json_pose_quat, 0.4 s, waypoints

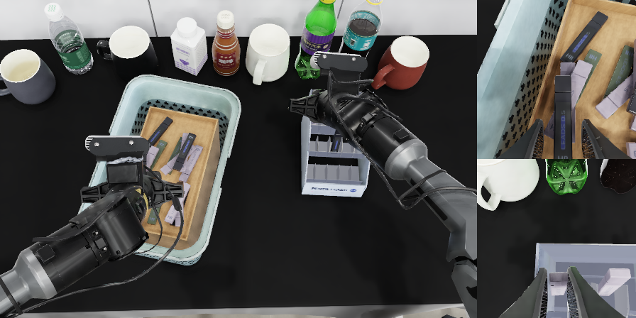R 418 -179 137, 61 4 -79, -6 -99 -9, 13. L 271 137 170, 58 2 -81, 1 -100 -2, 28. Camera -5 4 856, 40 -3 -91, -6 -100 1
{"right": {"position": [0.418, -0.179, 0.137], "rotation": [0.034, -0.946, 0.045, -0.318], "gripper": 0.013}, "left": {"position": [0.271, 0.137, 0.170], "rotation": [0.012, -0.952, -0.003, -0.307], "gripper": 0.028}}

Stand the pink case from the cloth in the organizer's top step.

{"right": {"gripper": 0.008}, "left": {"position": [0.273, 0.138, 0.171], "rotation": [0.012, -0.950, -0.004, -0.312]}}
